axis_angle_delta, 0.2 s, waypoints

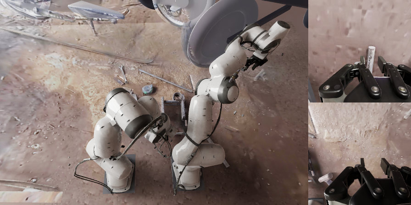R 562 -669 344, 0 1 -100, -3 -100 -1, 46. L 218 -101 33, 3 -15 -99, 100 6 2, 37. Camera -164 11 1269, 46 -2 -89, -4 -100 1

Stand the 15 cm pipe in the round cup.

right position: 0.0 0.0 0.0; rotation: -0.30 0.46 -0.84 0.1
left position: 0.4 0.0 -1.4; rotation: -0.45 -0.89 -0.09 0.5; gripper: 3.7
